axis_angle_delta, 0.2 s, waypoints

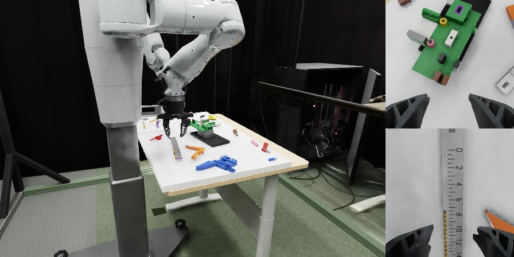R 202 62 57, 0 1 -100, 98 -18 0, 46. L 287 261 133, 32 -35 -88, -79 -61 -5, 41. Camera -75 -883 422, 33 89 -32, 94 -35 0

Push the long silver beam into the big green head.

right position: -0.1 0.0 -1.5; gripper: 4.4
left position: 0.0 0.0 0.0; rotation: 0.70 -0.34 -0.62 0.1
